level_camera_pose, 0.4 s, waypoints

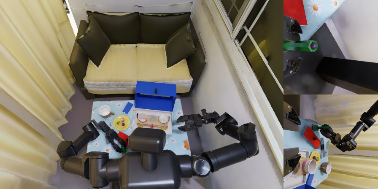R 271 1140 486, -94 32 -8, -9 -1 100, 36. L -136 1307 360, 60 58 -55, -68 0 -74, 20. Camera 1392, 1 84 55, 100 -1 0
R568785372406532492491499600036 L466827340560558445432500426020

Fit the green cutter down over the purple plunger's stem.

L466830340560558445433500426003
